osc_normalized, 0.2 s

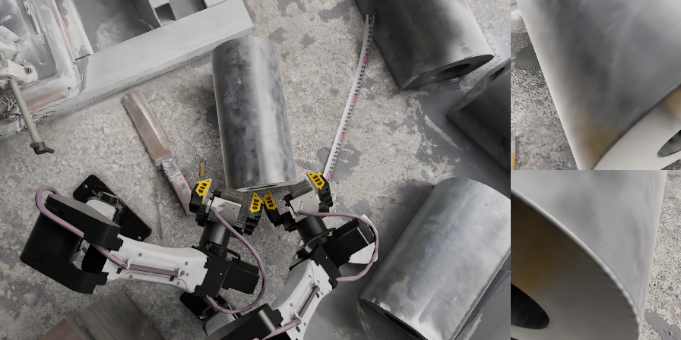R 322 -89 77, 37 84 -40, 92 -38 4, 88. L 225 -2 92, 80 41 -45, 44 -90 -4, 94. Camera 230 -69 915, 8 7 -99, 68 -74 0

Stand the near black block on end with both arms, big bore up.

[0.023, 0.017, -0.015, -0.002, -0.002, -0.002, -0.87, 0.017, 0.021, -0.050, 0.009, -0.012, -0.003, -1.00]
